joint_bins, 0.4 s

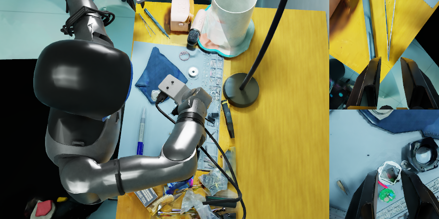R joints -109 -5 107 20 45 12 49, 194 98 44, -23 17 -96, 59 81 0, 25. L joints 44 77 24 49 -30 -42 -73, 45 417 50, 20 -29 -94, -82 -57 0, 22. Camera 165 -155 915, -2 27 -96, 100 6 0

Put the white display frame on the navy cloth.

117 189 103 153 194 204 75 41 128 128 128 128 128 128 128 72
